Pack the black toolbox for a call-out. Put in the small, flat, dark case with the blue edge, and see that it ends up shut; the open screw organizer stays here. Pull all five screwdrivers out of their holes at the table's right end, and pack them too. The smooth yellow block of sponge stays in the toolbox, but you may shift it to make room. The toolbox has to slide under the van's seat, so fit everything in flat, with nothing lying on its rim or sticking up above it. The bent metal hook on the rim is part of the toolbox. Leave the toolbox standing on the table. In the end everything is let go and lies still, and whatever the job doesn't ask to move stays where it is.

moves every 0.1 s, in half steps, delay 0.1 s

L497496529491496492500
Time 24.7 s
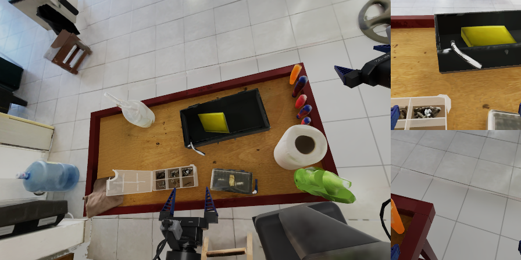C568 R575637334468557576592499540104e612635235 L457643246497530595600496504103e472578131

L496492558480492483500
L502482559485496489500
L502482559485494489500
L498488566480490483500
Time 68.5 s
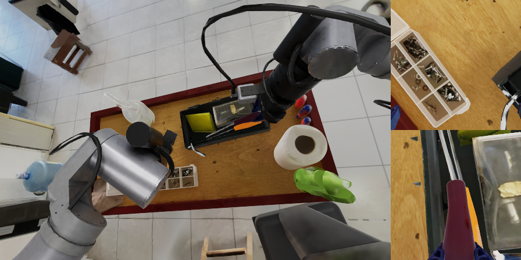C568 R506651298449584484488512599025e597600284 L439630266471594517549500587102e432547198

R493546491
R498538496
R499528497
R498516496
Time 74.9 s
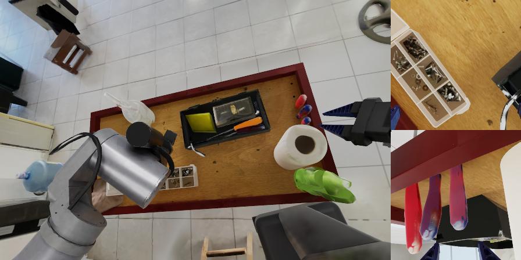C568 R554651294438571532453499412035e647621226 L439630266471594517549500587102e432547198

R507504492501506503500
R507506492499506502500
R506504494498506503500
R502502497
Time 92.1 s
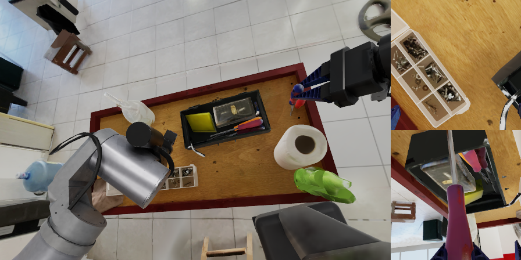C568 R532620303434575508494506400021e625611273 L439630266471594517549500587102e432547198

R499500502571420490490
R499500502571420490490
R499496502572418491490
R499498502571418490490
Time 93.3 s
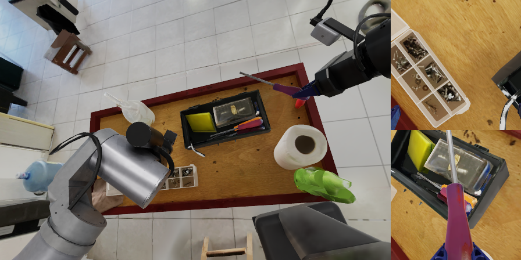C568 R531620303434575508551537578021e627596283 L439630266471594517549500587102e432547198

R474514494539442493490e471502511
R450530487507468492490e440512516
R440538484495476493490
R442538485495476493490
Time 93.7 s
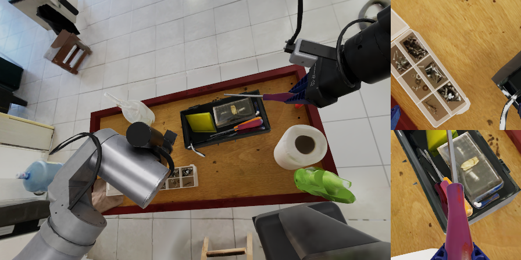C568 R523625301436577499524520595021e620596285 L439630266471594517549500587102e432547198

R440538484495474493490
R440536484495476493490
R442536485494476490490
R442538485494476490490
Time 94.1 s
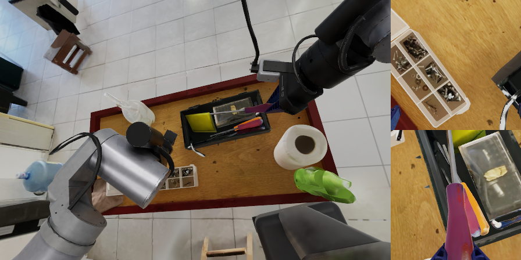C568 R512632298442581486508522597021e605595287 L439630266471594517549500587102e432547198

R442538485495476493490
R445542484495478493490
R446546485495478493490
R454540487494482494490
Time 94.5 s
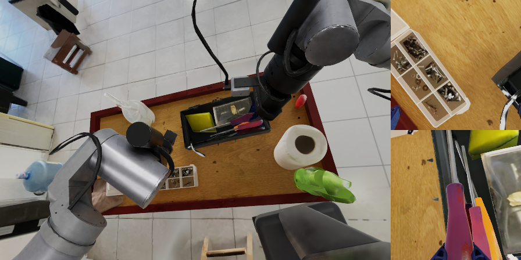C568 R500641295451583474491525596021e591594286 L439630266471594517549500587102e432547198

R472550493496490495490
R483562497
R490556497499498497490
R481536493
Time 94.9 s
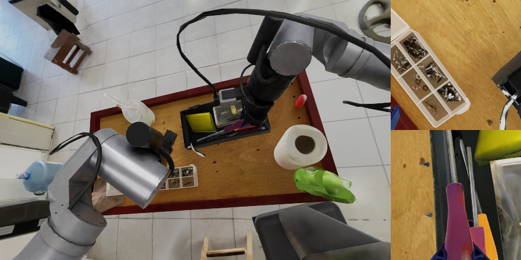C568 R496652294454584470487527596021e581594284 L439630266471594517549500587102e432547198

R467522492
R461516491
R463516492
R477514496e480484498
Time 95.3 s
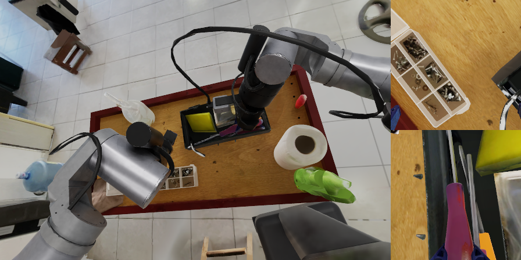C568 R489656292454584470487527595021e576593282 L439630266471594517549500587102e432547198

R493514500e496488502
R505510507503500499514
R501502503500500500507
R498500499499500502505
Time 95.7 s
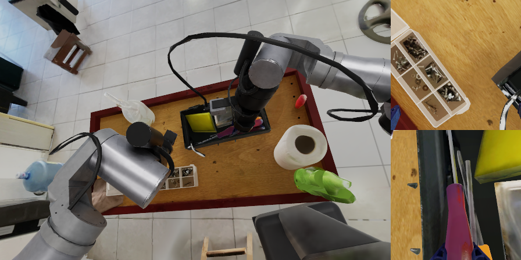C568 R488658292454584470487526596029e574592281 L439630266471594517549500587102e432547198

hold
hold
hold
hold
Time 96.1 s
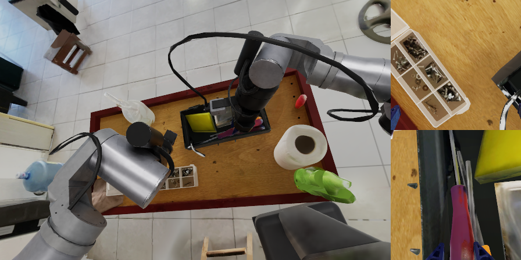C568 R488658292454584470487527595027e575591282 L439630266471594517549500587102e432547198

R508464507
R518428513
R521410519
R521410515
R520412517502500501509
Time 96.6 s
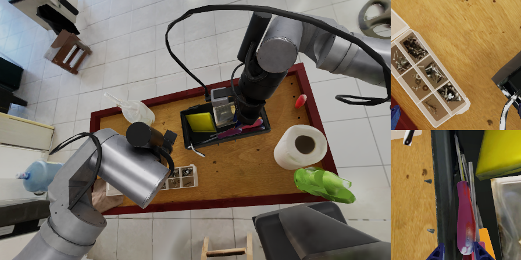C568 R493643294454583470487528595027e579586285 L439630266471594517549500587102e432547198

R520412517502500501509
R513446510502498501506
R502480504
hold
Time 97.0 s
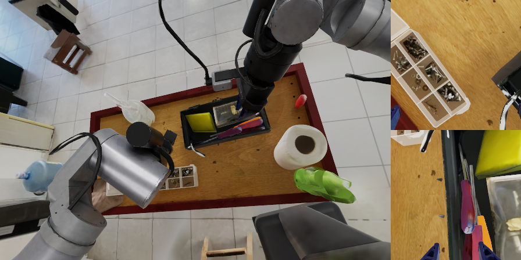C568 R495632297453583470487527595036e581582288 L439630266471594517549500587102e432547198

hold
hold
R495528501508498502488
R486558504517496507488
R493548500511498504493
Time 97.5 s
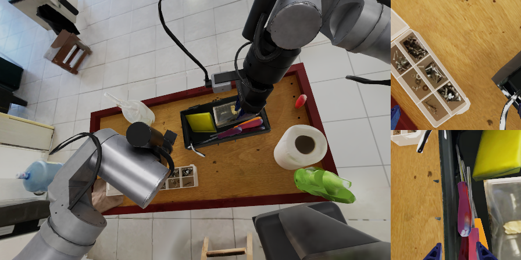C568 R493637297452584475485521597025e582584287 L439630266471594517549500587102e432547198

R495546501510498506487
R489558507516498509488
R497550501510498503493
R493546500510498506487
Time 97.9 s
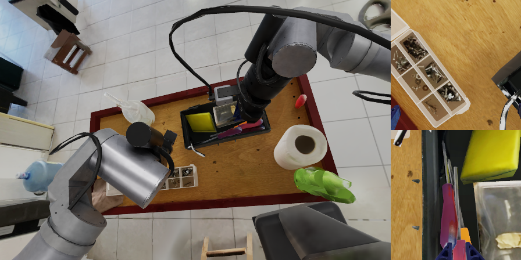C568 R492646297449584480483513598013e585591286 L439630266471594517549500587102e432547198

R485560505517496510487
R497550498511498504500
R498528496
R493522500
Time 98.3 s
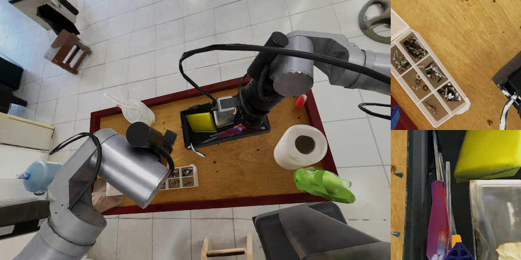C568 R490654298445582486481504598000e587596284 L439630266471594517549500587102e432547198

R495530497
R493530496
R496520491
R501510487e505496503
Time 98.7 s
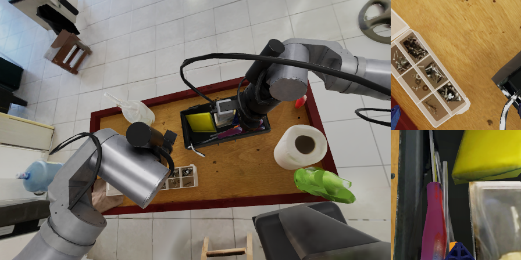C568 R489659297445583486481504598000e586597284 L439630266471594517549500587102e432547198

R502504485e510492506
R506502490
R506478497500498500514
R509456508500498500507
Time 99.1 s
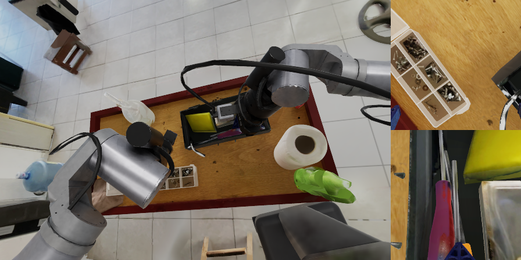C568 R490658294446583485481505598003e588595285 L439630266471594517549500587102e432547198

R525424517500500500517
R540408514500500500511
R548398517502500501525
R547398514502500501518
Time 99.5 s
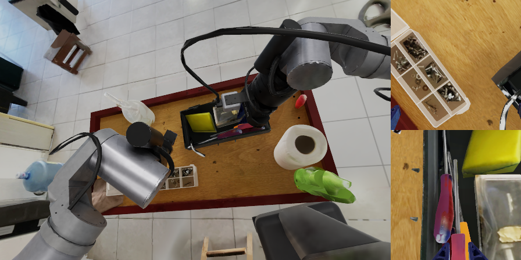C568 R497641297446583485481506598026e593590288 L439630266471594517549500587102e432547198

R526438511502500501510
R507478504
hold
hold
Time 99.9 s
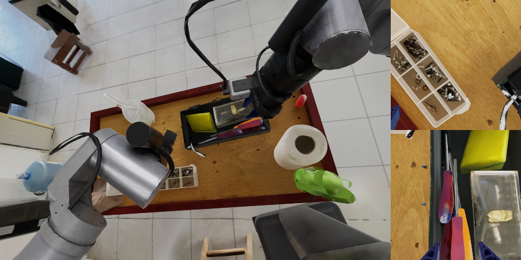C568 R500634298446583485481505598036e597586290 L439630266471594517549500587102e432547198

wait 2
R502500501474540494500
R502500501450580487500
R497502501440590484500
R497502498439588485500
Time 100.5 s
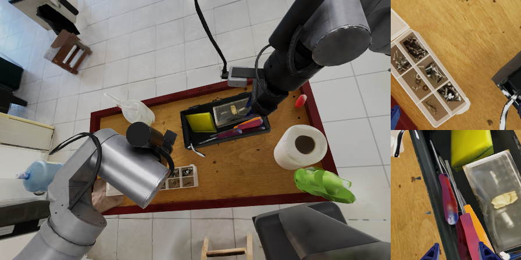C568 R501634299446583486527533590036e596587290 L439630266471594517549500587102e432547198

R497500501439590485500
R500500500439592485500e496528491
R498500499439590485500e497532489
R498502496441590486500
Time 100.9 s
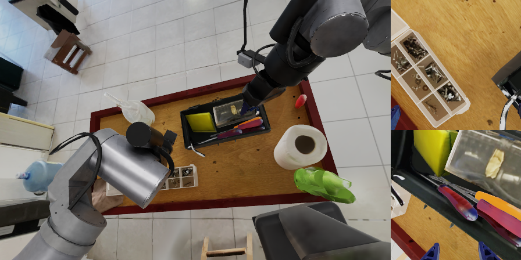C568 R501633299445583486577556530036e596590289 L439630266471594517549500587102e432547198

R498502499442590485500
R498500499441590486500
R497498501441590486500
R498500499441590486500
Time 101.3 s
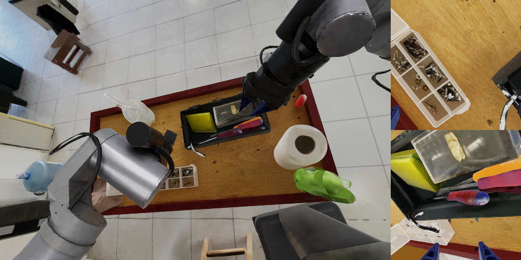C568 R501634299446583486576542451036e598595287 L439630266471594517549500587102e432547198

R526498506461562496500e532538484
R555496513481534505500e559544482
R553498517493520505500
R552500514493520505500
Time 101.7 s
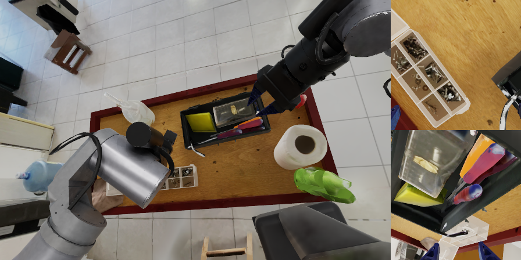C568 R509633301442581488555528422036e606601284 L439630266471594517549500587102e432547198

R561502515489526507500
R551504516491522504500
R548506512491520504500
R558508515489526507500
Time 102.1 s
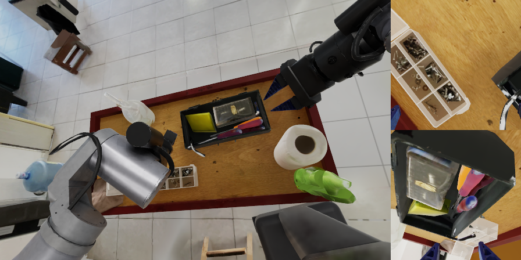C568 R519634304438578492541524412036e618605280 L439630266471594517549500587102e432547198

R549512515493522505500
R547512511493520505500
R558514515490526506500
R550516513491522504500e537524461
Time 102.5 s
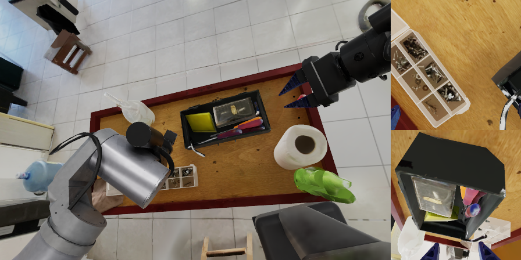C568 R531637307434575498524518405036e628609274 L439630266471594517549500587102e432547198

R544518512493520505500e531526458
R552524514489526507500
R546522513491522504500
R542522511491520504500
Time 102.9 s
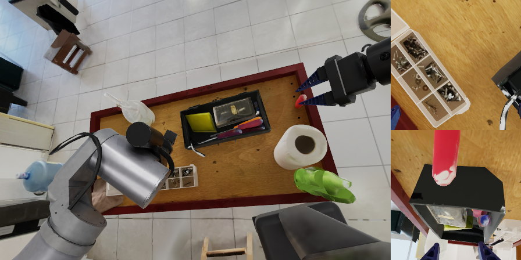C568 R540641309432573503509512401036e636613265 L439630266471594517549500587102e432547198

R543524514493522505500
R546530513491522504500
R527516509496512502500
R522512506496510502500
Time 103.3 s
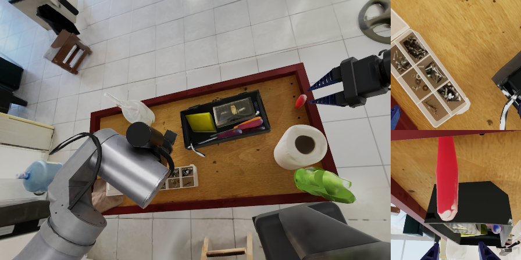C568 R548645311431572508496507400036e641615258 L439630266471594517549500587102e432547198

R521512508496510502500
R522516506495510501500
R518512506496510502500
R515510506496508502500
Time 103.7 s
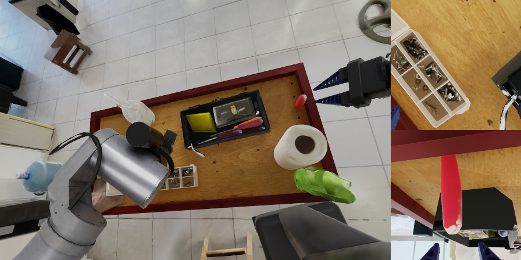C568 R552648312430571510490504401036e642616255 L439630266471594517549500587102e432547198

R511508504499506502500
R510508506499506502500
R510508503
R510506503497506501500
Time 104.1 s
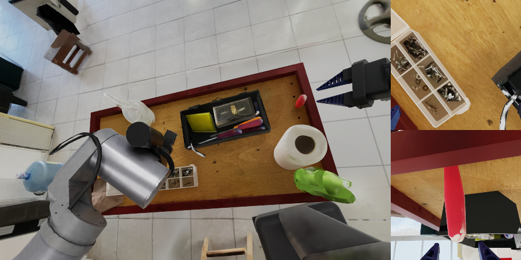C568 R554649313430571512486503401036e644616253 L439630266471594517549500587102e432547198

R508506502
R505504503
R502502504
hold
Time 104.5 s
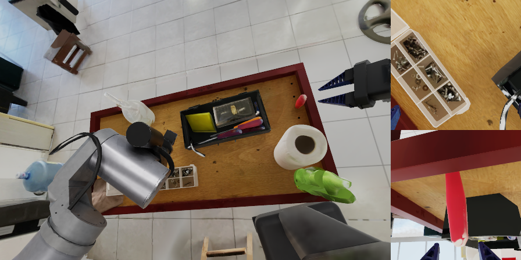C568 R555650313430571512485502401036e643617252 L439630266471594517549500587102e432547198

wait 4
R479520504500500500506
R457542507500500500506
R446550505
R461534503
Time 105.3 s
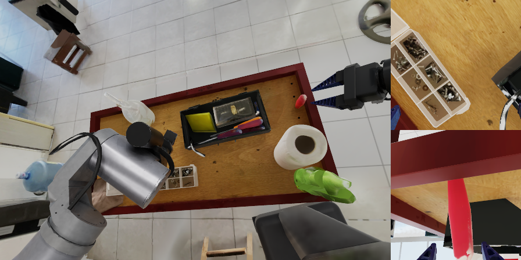C568 R549657315430571513484502401041e640619253 L439630266471594517549500587102e432547198

R476520502
R482516503
R483516502
R488510500500500500460
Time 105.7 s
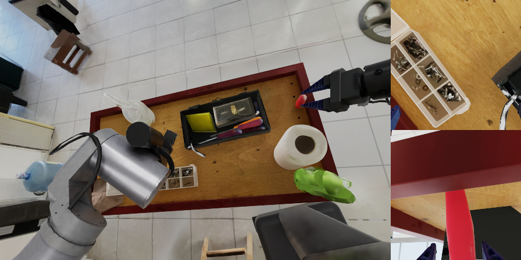C568 R545661315430571513484502401041e636621254 L439630266471594517549500587102e432547198

R494502499500500500460
R497500501500500500473
R498500499500498500480
R498500499500498500480
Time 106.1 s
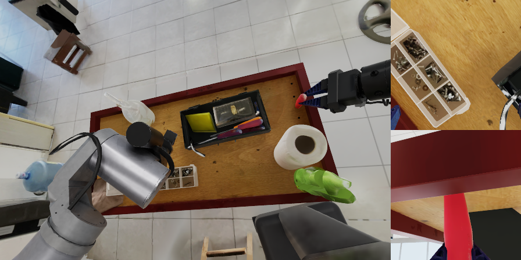C568 R544661315430570513484502401021e636621254 L439630266471594517549500587102e432547198

R498500499500500500480
R498450499
R498402499
R499374502
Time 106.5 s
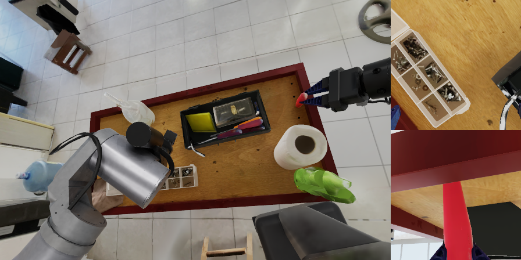C568 R544652315430571512483501401022e636619257 L439630266471594517549500587102e432547198

R500376504e497472540
R500376504e492470546
R497374505
R501424505
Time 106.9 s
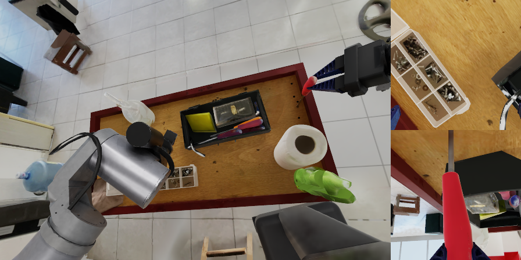C568 R544628315430571512484500401022e636613264 L439630266471594517549500587102e432547198

R502474504
hold
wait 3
R477486491503490495490
R450472482507480492490
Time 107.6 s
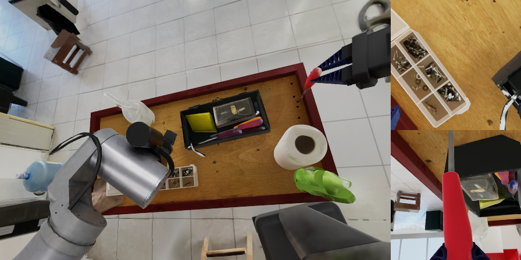C568 R543624315431572511486502401022e634610269 L439630266471594517549500587102e432547198

R435464480507476492490
R460482486535452492490
R484492495565426492490
R499500502574420492490
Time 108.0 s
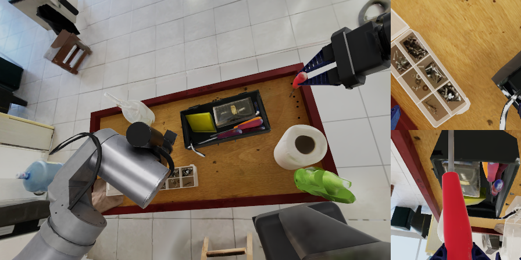C568 R535620312433574506523529407022e629605277 L439630266471594517549500587102e432547198

R498498503573420494490
R499500502573420494490
R499500502574420492490e487488514
R499500502574422492490e488488512
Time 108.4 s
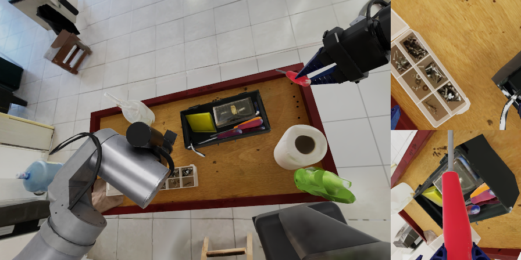C568 R535620312432573506567565464022e629601279 L439630266471594517549500587102e432547198

R496498500573420494490
R497498501574420492490
R499498502574420492490
R499500502574420492490
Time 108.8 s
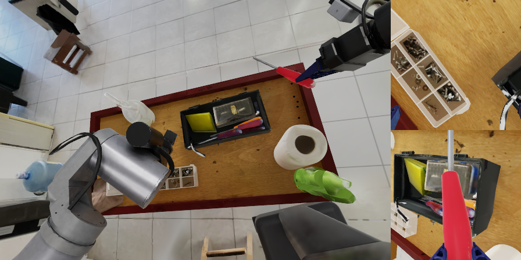C568 R535619312432573506568559544022e628598281 L439630266471594517549500587102e432547198

R497500501574420492490
R497498501576420493490
R498498499576420493490
R476516490543444493490
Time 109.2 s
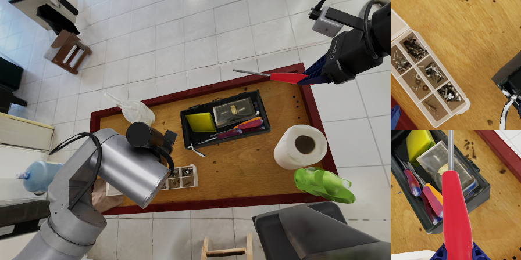C568 R534619312432573506524514596022e627596283 L439630266471594517549500587102e432547198

R450532482513470494490
R439538478503476495490e440518511
R439538478505476496490e439518509
R439538478503476495490
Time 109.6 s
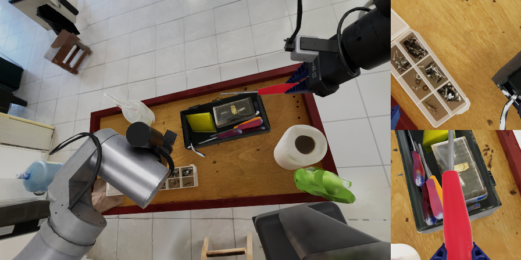C568 R524626308435576498505507600021e620597284 L439630266471594517549500587102e432547198

R439538481503476495490
R439538481505478496490
R440538479506478494490
R439538478504476493490
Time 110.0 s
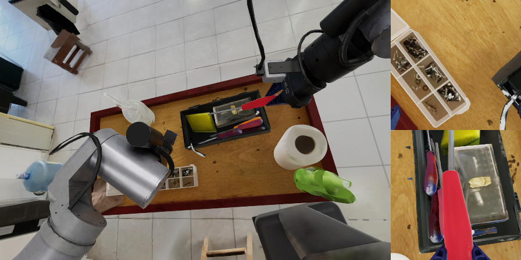C568 R512634304439578490488504599021e608598285 L439630266471594517549500587102e432547198

R439540481503478495490
R444544481505480496490
R452542483505482496490
R465552489502486497490
